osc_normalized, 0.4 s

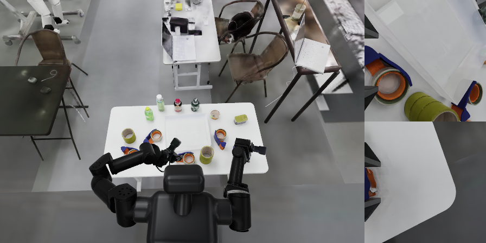R 419 -449 34, -12 -36 -93, -95 31 0, 44. L 394 57 150, 45 -36 -82, -63 -78 0, 66. Camera -100 -17 1474, 49 3 -87, 3 -100 -2

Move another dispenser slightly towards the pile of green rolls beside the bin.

[0.003, 0.010, -0.002, 0.013, -0.004, -0.004, 1.00, -0.012, 0.057, -0.164, 0.009, 0.005, -0.046, -0.20]
